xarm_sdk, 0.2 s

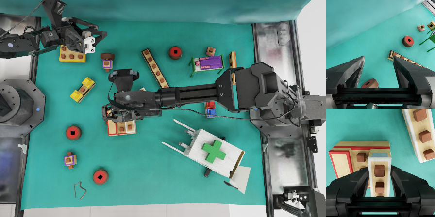R -27 68 54, 0 2 -100, 11 -99 -2, 31. L 228 163 166, 49 -72 -48, -64 -68 36, 47. Camera -145 -12 826, 18 -5 -98, 0 -100 5
right.set_servo_cartesian([-27.2, 68.5, 54.4, -179.0, 0.0, 6.4])
right.set_gripper_position(402)
left.set_servo_cartesian([228.4, 162.8, 165.9, 143.6, -53.1, -13.1])
left.set_gripper_position(614)

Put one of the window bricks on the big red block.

right.set_servo_cartesian([-27.2, 63.7, 36.6, -180.5, 0.2, 6.4])
right.set_gripper_position(0)
left.set_servo_cartesian([228.5, 163.0, 165.8, 143.6, -53.1, -13.0])
left.set_gripper_position(621)
